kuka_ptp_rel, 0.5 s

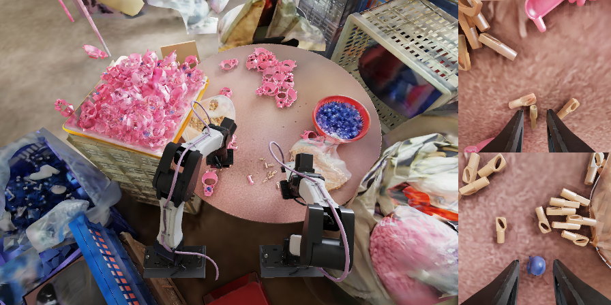R joints -8 78 32 -30 -5 -16, 235 -220 23, 25 5 -97, 15 -99 -1, 30. L joints -25 120 81 -52 0 -25, 343 43 18, -1 0 -100, 0 -100 0, 21. Camera -101 -11 975, 47 2 -88, -1 -100 -2

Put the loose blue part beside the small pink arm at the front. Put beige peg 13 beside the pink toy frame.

R: PTP_REL {A1 0.14, A2 0.02, A3 -0.02, A4 0.14, A5 0.03, A6 0.13}
R: GRIP(31.2)
L: PTP_REL {A1 -0.06, A2 0.01, A3 0.08, A4 -0.01, A5 0.00, A6 -0.08}
L: GRIP(20.6)
